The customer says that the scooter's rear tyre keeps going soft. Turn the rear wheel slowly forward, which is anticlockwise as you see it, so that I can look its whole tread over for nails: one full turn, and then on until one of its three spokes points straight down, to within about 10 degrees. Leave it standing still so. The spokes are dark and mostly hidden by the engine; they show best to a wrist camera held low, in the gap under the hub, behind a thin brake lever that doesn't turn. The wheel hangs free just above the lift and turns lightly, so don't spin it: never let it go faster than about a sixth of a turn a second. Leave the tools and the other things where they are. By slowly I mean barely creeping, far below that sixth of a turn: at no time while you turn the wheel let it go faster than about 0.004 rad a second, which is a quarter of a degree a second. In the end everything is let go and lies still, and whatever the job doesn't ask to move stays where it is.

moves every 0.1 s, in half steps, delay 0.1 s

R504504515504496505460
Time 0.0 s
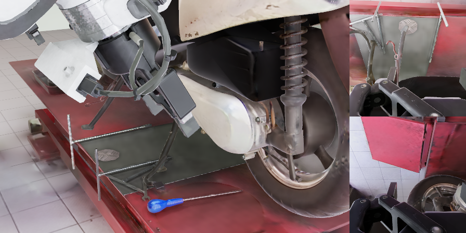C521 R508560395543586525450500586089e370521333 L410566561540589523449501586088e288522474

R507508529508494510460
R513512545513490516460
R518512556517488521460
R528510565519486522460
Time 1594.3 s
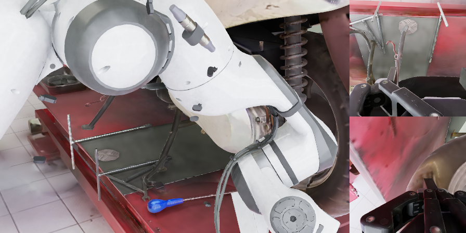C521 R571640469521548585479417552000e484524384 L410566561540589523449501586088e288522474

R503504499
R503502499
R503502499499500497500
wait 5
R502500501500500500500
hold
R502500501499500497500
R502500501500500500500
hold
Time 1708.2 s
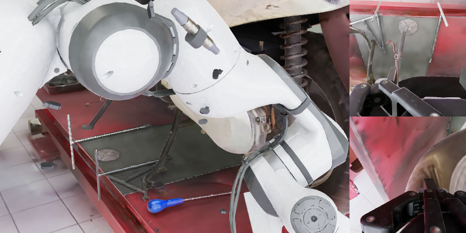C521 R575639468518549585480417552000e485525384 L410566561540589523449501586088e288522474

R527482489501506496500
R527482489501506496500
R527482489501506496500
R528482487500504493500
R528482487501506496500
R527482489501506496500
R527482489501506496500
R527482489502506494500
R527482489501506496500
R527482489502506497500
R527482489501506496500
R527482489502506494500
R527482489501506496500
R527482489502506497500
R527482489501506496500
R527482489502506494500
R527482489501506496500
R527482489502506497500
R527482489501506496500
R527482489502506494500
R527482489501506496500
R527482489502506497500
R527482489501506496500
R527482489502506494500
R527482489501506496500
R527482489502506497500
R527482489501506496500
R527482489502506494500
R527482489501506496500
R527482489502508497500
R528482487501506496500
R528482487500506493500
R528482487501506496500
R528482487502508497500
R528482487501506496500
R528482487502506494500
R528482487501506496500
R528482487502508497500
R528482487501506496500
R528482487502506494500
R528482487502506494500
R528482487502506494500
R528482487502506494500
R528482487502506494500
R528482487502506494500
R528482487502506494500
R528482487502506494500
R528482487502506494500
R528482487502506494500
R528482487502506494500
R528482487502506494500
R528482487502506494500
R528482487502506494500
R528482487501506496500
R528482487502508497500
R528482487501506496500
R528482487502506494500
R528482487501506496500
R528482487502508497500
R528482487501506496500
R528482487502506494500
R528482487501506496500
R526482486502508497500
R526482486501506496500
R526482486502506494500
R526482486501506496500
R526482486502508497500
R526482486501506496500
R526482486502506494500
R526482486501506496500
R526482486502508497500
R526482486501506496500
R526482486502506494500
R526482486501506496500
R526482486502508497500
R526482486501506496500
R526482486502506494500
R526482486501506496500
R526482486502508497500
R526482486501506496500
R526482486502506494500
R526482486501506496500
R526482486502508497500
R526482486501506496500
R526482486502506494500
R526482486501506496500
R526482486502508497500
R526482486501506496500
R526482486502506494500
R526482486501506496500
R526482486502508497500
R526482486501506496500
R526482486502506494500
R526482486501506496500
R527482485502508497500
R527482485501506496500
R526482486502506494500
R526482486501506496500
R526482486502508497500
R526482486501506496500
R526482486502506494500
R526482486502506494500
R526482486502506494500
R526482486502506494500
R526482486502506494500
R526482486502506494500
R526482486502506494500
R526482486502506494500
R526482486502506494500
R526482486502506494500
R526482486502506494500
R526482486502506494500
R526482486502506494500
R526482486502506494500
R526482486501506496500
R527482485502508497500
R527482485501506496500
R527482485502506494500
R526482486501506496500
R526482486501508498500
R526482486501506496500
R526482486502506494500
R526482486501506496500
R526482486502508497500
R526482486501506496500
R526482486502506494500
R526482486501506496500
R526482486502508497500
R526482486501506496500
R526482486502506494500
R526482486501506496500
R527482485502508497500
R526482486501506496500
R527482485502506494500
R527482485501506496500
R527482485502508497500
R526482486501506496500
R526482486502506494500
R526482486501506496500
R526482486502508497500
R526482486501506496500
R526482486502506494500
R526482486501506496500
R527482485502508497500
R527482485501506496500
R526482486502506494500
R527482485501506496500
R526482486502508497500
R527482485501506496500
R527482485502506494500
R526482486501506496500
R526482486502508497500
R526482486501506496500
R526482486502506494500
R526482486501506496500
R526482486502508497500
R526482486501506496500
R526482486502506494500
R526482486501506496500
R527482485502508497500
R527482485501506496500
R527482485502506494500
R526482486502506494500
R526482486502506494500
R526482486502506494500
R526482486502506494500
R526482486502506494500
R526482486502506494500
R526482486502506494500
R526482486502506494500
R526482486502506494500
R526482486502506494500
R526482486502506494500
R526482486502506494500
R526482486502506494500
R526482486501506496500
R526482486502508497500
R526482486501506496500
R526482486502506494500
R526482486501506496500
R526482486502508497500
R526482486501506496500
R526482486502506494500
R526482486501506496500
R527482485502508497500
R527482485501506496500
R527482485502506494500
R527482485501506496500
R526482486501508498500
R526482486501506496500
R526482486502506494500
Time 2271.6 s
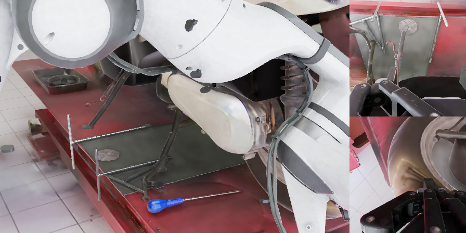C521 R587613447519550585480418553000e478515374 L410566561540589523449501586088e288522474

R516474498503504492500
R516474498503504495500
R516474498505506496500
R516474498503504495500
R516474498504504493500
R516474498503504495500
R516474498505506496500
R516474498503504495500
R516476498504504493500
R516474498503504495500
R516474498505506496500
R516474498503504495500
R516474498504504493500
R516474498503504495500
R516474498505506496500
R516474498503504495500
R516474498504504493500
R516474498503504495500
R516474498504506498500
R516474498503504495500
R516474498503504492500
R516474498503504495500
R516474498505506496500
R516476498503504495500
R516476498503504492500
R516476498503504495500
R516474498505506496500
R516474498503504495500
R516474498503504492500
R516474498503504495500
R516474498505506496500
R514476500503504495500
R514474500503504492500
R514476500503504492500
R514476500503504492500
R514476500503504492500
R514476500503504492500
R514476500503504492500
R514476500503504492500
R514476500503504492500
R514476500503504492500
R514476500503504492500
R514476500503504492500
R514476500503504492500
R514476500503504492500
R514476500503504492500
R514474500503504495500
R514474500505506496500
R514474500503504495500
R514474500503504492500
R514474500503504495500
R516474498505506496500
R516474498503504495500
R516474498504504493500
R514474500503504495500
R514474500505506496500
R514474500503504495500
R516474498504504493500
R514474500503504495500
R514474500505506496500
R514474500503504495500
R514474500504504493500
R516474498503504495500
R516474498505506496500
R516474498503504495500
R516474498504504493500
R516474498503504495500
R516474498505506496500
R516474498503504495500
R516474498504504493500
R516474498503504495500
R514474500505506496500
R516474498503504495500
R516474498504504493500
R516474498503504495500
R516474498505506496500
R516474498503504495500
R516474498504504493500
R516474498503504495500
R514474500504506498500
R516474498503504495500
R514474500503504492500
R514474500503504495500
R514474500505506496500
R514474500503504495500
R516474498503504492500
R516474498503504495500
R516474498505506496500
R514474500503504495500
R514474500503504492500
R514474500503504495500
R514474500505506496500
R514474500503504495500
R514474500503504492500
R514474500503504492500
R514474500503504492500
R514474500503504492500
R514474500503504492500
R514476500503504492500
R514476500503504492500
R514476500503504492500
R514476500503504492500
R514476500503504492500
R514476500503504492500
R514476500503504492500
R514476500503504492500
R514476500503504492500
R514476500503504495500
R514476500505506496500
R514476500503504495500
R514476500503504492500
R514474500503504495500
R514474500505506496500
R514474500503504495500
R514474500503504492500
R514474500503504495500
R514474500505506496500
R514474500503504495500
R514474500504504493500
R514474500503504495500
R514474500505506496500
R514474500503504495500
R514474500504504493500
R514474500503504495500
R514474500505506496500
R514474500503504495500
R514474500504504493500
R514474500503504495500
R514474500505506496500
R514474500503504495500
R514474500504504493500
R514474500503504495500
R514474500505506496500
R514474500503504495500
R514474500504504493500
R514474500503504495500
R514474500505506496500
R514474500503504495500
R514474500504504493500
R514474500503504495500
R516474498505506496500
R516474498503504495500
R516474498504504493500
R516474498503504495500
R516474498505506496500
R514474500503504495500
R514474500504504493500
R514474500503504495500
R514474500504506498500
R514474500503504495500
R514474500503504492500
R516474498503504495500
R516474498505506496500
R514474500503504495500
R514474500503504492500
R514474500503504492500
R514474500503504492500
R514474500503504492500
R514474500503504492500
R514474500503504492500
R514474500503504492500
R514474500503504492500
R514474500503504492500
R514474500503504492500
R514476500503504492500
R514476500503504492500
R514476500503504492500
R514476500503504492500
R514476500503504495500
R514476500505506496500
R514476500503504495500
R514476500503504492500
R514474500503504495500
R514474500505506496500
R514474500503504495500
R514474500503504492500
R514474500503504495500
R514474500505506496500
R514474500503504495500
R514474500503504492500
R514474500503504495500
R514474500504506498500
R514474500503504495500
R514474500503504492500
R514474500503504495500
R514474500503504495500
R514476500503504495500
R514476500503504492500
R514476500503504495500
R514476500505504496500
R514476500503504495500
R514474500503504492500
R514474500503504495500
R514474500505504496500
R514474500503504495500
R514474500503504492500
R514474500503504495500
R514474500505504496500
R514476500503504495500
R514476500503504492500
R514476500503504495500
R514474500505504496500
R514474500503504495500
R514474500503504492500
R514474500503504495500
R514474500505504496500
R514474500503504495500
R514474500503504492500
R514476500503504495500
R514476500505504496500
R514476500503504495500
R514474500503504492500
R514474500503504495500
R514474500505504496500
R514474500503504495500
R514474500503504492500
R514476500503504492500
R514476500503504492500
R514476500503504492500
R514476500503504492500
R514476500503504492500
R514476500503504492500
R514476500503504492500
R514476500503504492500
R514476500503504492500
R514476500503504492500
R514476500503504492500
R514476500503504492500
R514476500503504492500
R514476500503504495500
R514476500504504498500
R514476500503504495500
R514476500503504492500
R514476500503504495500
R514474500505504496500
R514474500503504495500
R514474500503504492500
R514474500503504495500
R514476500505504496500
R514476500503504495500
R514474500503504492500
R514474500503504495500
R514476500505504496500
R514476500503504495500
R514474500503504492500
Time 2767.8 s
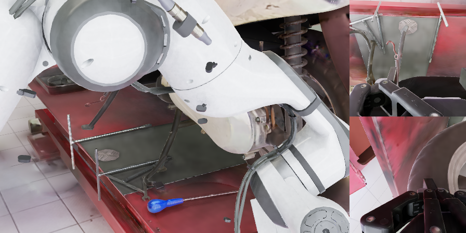C521 R576636458520548586480416551000e484522380 L410566561540589523449501586088e288522474

R464518536
R471514531
R479508527
R483506529
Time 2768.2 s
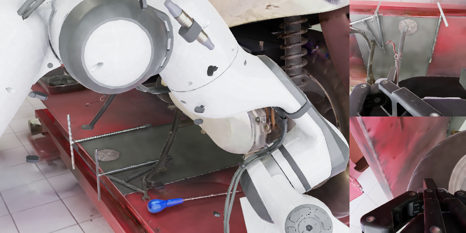C521 R573639463520548585480417551000e484523382 L410566561540589523449501586088e288522474

R484506530
R485506529
R488506525
R489506524
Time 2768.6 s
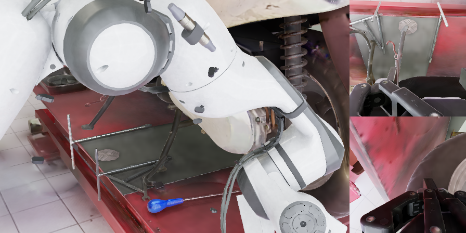C521 R572640467520548585480417551000e484524383 L410566561540589523449501586088e288522474

R487504523
R487504520
R487502515
R489502509
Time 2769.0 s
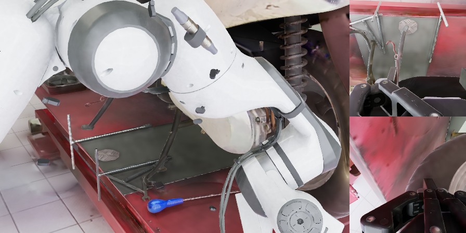C521 R572641470520548585480417551000e484525385 L410566561540589523449501586088e288522474

R489500505
R489500505
R488498504
R488498504
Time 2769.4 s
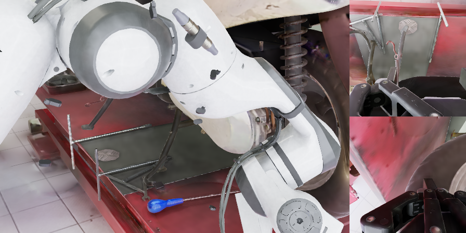C521 R572641470520548585480417551000e485525385 L410566561540589523449501586088e288522474

R486500503
R487500498
R489500495
R492496494
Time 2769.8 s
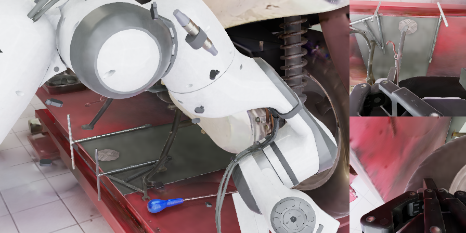C521 R571641471521548585479417552000e484525385 L410566561540589523449501586088e288522474

R495494494
R498492496
R498492496
R499492497
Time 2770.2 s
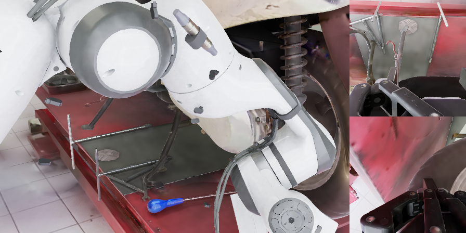C521 R570642471521548585479417552000e484525385 L410566561540589523449501586088e288522474

R499494497
hold
hold
hold
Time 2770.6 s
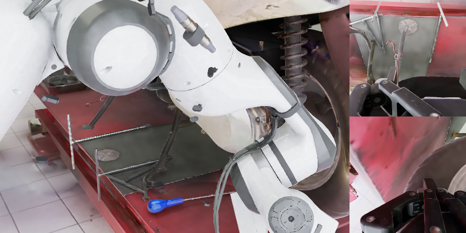C521 R570641470522548585479417552000e484524385 L410566561540589523449501586088e288522474

hold
hold
R502500501501502503500
R503500499500500500500
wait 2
R504500501501502503500
R504500501500500500500
R504500501
R504500501
R504500501501500503500
R506500502500500500500
R507500500
R506500502
R506502499501500503500
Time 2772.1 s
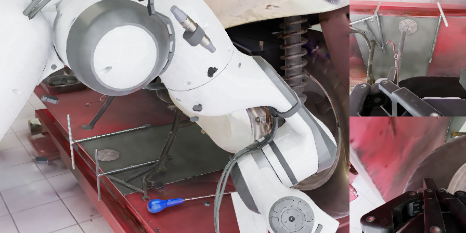C521 R571640470522548585479417552000e484524384 L410566561540589523449501586088e288522474

R503502499500500500500
R503502499
R503502499
R504502501499500502500
R506502499500498500500
R504504498498498499500
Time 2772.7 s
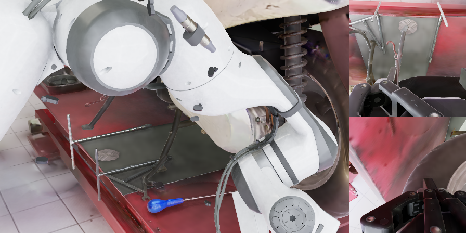C521 R571640470522548585480417552000e484524384 L410566561540589523449501586088e288522474

R504504498
R503506499499498502500
R503506499
R503506499498498499500
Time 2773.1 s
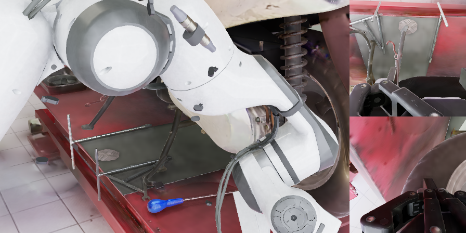C521 R572640470522548585479417552000e484524384 L410566561540589523449501586088e288522474

R503506499
R502504501
R501504503
hold
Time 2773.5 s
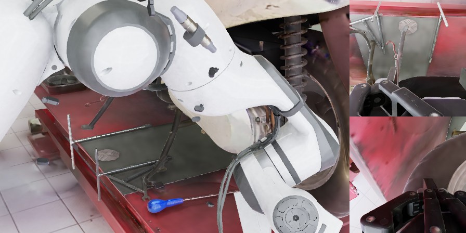C521 R572640469522548585479417552000e484524384 L410566561540589523449501586088e288522474

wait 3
R499500502502500501500
hold
R500500500501498498500
R500498500500500500500
R500498500502500501500
hold
R500498500500500500500
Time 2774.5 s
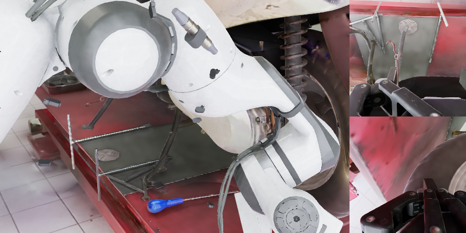C521 R572640470522548585479417552000e484525384 L410566561540589523449501586088e288522474

hold
R500500500499502502500
R500500500500500500500
hold
hold
R501500498499502502500
R500500500500500500500
hold
hold
R500500500501502503500
R502500501500500500500
R502498501
R502500501
R501500498499502502500
R501500498500500500500
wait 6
R500500500499500502500
hold
R500500500498498499500
R500500500500500500500
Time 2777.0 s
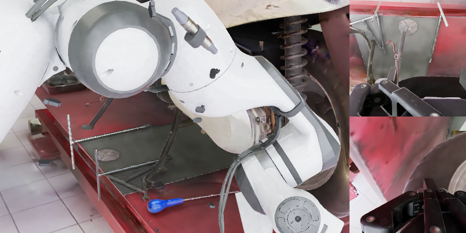C521 R573640470521548585479417552000e484525385 L410566561540589523449501586088e288522474

hold
hold
R500500500499500497500
R500500500500500500500
R500500500502502501500
R502500501500500500500
hold
hold
R503500499502502501500
R503500499500500500500
hold
hold
R502502501502502501500
R502502501500500500500
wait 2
R500500500500502500500
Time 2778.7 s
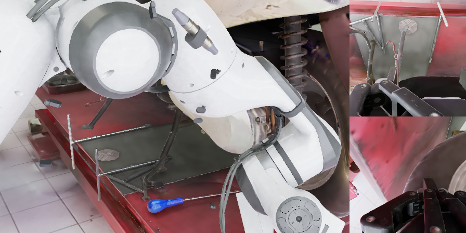C521 R573640470521548585479417552000e485525385 L410566561540589523449501586088e288522474

hold
R500500500499500497500
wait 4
R501500498500500500500
hold
hold
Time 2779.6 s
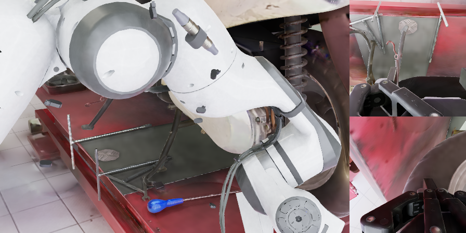C521 R573640469522548585479417552000e485525385 L410566561540589523449501586088e288522474

R501500498498498499500
R500500500500500500500
hold
hold
R500500500498498499500
R500500500500500500500
hold
hold
hold
hold
R500500500
hold
hold
hold
R502500501
R502500501
R503498499
R503500499
R501500498
hold
hold
hold
hold
hold
hold
hold
R500500500
hold
hold
hold
hold
hold
R502500501
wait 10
R500498500
R500500500
R500500500
R500500500
R501500498
R503500499
R503500499
R501500498
R500500500
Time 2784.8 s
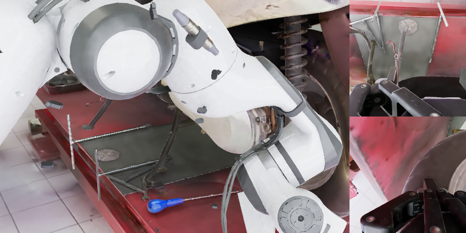C521 R574640470522548585479417552000e485525385 L410566561540589523449501586088e288522474

hold
hold
hold
R501500498
hold
hold
hold
hold
hold
hold
R502500501
hold
hold
hold
hold
hold
hold
hold
R500498500
hold
hold
hold
hold
hold
R502498501
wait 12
R503498499
hold
hold
hold
hold
R504498501
R504498501
R504498501
R504498501
R504498501
R504498501
R504498501
R504498501
R504498501
R504498501
R504498501
R504498501
R504498501
R504498501
R504498501
R504498501
R504498501
R504498501
R504498501
R504498501
R504498501
R504498501
R504498501
R504498501
R504498501
R504498501
R504498501
R506498502
R506498502
R506498502
R506498502
R506498502
R506498502
R506498502
R506498502
R506498502
R506498502
R506498502
R506498502
R506498502
R507498500
R507498500
R507498500
R509498501
R508498503
R508498503
R509498501
R509498501
R509498501
R509498501
R508498503
R508498503
R509498501
R508498503
R509498501
R509498501
R508498503
R508498503
R509498501
R508498503
R508498503
R509498501
R509498501
R509498501
R509498501
R509498501
R509498501
R511496502
R511496502
R511496502
R511496502
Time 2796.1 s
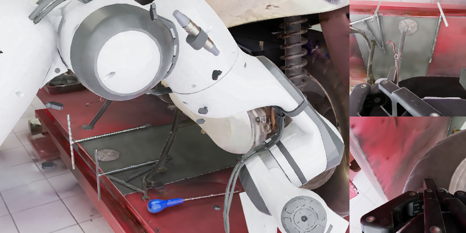C521 R574640469521548585479417552000e485526385 L410566561540589523449501586088e288522474

R511496502
R511496502
R511496502
R511496502
R511496502
R511496502
R512496503
R512496503
R512496503
R512494503
R512494503
R512494503
R512494503
R512494503
R512494503
R512494503
R512494503
R514494505
R514494505
R514494505
R514494505
R514494505
R514492505
R514492505
R514492505
R514492505
R514492505
R515492506
R515492506
R515492506
R515492506
R515492506
R515492506
R515490506
R515490506
R515490506
R515490506
R517490507
R517490507
R517490507
R517490507
R517490507
R517490507
R517490507
R517490507
R517490507
R517490507
R517490507
R517490507
R517490507
R517490507
R517490507
R517490507
R517490507
R517490507
R517490507
R517490507
R517490507
R517490507
R517490507
R515490506
R517490507
R517490507
R517490507
R517490507
R517490507
R515490506
R515490506
R515490506
R517490504
R517490504
R517490504
R517490504
R517490504
R517490504
R517490504
R517490504
R517490504
R517490504
R517490504
R517490504
R517490504
R517490504
R517490504
R517490504
R517490504
R517490504
R517490504
R517490504
R517490504
R517490504
R517490504
R517490504
R517490504
R517490504
R517490504
R517490504
R517490504
R517490504
R517490504
R517490504
R517490504
R517490504
R517490504
R517490504
R517490504
R517490504
R517490504
R517490504
R517490504
R517490504
R517490504
R517490504
R517490504
R517490504
R517490504
R517488504
R517490504
R517490504
R517488504
R517488504
R517488504
R517488504
R517488504
R518488502
R518488502
R518488502
R517490504
R517490504
R517488504
R517488504
R517488504
R517488504
R517488504
R517488504
R518488502
R518488502
R517488504
R517488504
R518488502
R518488502
R518488502
R518488502
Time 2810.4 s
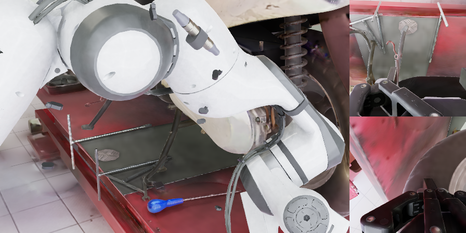C521 R575640469520549585479417552000e485526384 L410566561540589523449501586088e288522474

R518488502
R518488502
R518488502
R518488502
R518488502
R518488502
R518488502
R518488502
R518488502
R518488502
R518488502
R518488502
R518488502
R518488502
R518488502
R518488502
R518488502
R518488502
R518488502
R518488502
R518488502
R518488502
R518488502
R518488502
R518488502
R518488502
R518488502
R518488502
R518488502
R518488502
R518488502
R518488502
R518488502
R518488502
R518488502
R518488502
R518488502
R518488502
R518488502
R518488502
R518488502
R518488502
R518488502
R518488502
R518488502
R519488501
R519488501
R518488502
R518488502
R518488502
R518488502
R518488502
R518488502
R518488502
R518488502
R518488502
R518488502
R519488501
R519488501
R519488501
R519488501
R518488502
R518488502
R519488501
R519488501
R519488501
R519488501
R519488501
R519488501
R519488501
R519488501
R519488501
R519488501
R519488501
R519488501
R519488501
R519488501
R519488501
R519488501
R519488501
R519488501
R519488501
R519488501
R519488501
R519488501
R519488501
R519488501
R519488501
R519488501
R519488501
R519488501
R519488501
R519488501
R519488501
R519488501
R519488501
R519488501
R519488501
R519488501
R519488501
R519488501
R519488501
R519488501
R519486501
R519488501
R519488501
R519488501
R519488501
R519488501
R519486501
R519486501
R519486501
R519486501
R519486501
R519486501
R520486499
R520486499
R520486499
R519486501
R519486501
R519486501
R519488501
R519486501
R519486501
R519486501
R519486501
R519486501
R519486501
R520486499
R520486499
R520486499
R520486499
R520486499
R520486499
R520486499
R520486499
R520486499
R520486499
R520486499
R520486499
R520486499
R520486499
R520486499
R520486499
R520486499
R520486499
R520486499
R520486499
R520486499
R520486499
R520486499
R520486499
R520486499
R520486499
R520486499
R520486499
R520486499
R520486499
R520486499
R520486499
R520486499
R520486499
R520486499
R520486499
R520486499
R520486499
R520486499
R520486499
R520486499
R520486499
R520486499
R520486499
R520486499
R520486499
R520486499
R520486499
R520486499
R520486499
R520486499
R520486499
R520486499
R520486499
R520486499
R520486499
R521486497
R521486497
R521486497
R520486499
R520486499
R520486499
R520486499
R520486499
R520486499
R520486499
R520486499
R520486499
R521486497
R520486499
R521486497
R521486497
R521486497
R520486499
R520486499
R520486499
R520486499
R520486499
R520486499
R520486499
R520486499
R520486499
R520486499
R520486499
R520486499
R521486497
R521486497
R521486497
R521486497
R521486497
R521486497
R521486497
R521486497
R521486497
R521486497
R521486497
R521486497
R521486497
R521486497
R521486497
R521486497
R521486497
R521486497
R521486497
R521486497
R521486497
R521486497
R521486497
R521486497
R521486497
R521486497
R521486497
R521486497
R521486497
R521486497
R521486497
R521486497
R521486497
R521486497
R521486497
R521486497
R521486497
R521486497
R522486496
R522486496
R521484497
R521486497
R521486497
R521486497
R521486497
R521486497
R521486497
R521486497
R521486497
R521486497
R521486497
R521486497
R521486497
R521486497
R521486497
R521486497
R521486497
R521486497
R521486497
R521486497
R521486497
R521486497
R521486497
R521486497
R521486497
R522486496
R522484496
R522484496
R521486497
R521486497
R521486497
R521486497
R521486497
R521486497
R521486497
R521486497
R521486497
R521486497
R521486497
R521486497
R522486496
R521484497
R521486497
R522486496
R522486496
R522486496
R522486496
R521486497
R521484497
R522486496
R522486496
R522486496
R522486496
R522484496
R522484496
R522484496
R521486497
R521486497
R521486497
R521486497
R521486497
R521486497
R521486497
R521486497
R521486497
R521486497
R521486497
R522486496
R522486496
R521486497
R521486497
R521486497
R522486496
R522486496
R521486497
R521486497
R521486497
R521486497
R521486497
R521486497
R522486496
R522486496
R521486497
R522486496
R522486496
R522484496
R522484496
R522486496
R521486497
R521486497
R521486497
R522486496
R522486496
R521484497
R521484497
R522484496
R522484496
R522484496
R522486496
R521486497
R521486497
R522484496
R522484496
R522484496
R522484496
R522486496
